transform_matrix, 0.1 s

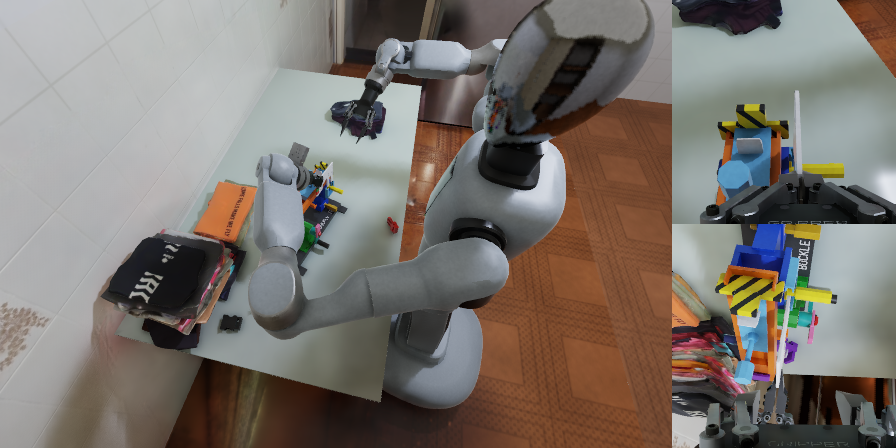R 409 -261 334, 16 79 -59, -99 9 -15, 58. L 451 -114 258, -7 -70 -72, -99 12 -2, 4. Camera 134 540 1041, 21 -53 -82, -93 -38 0
right matrix: 0.063 -0.985 0.158 0.409 -0.603 0.089 0.793 -0.261 -0.795 -0.145 -0.589 0.334; gripper: 0.058
left matrix: -0.098 -0.992 -0.074 0.451 -0.708 0.122 -0.695 -0.114 0.699 -0.016 -0.715 0.258; gripper: 0.004

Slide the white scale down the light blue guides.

right matrix: 0.064 -0.986 0.157 0.409 -0.603 0.087 0.793 -0.261 -0.795 -0.145 -0.588 0.334; gripper: 0.059
left matrix: -0.089 -0.993 -0.073 0.453 -0.707 0.115 -0.698 -0.115 0.702 -0.010 -0.712 0.257; gripper: 0.000
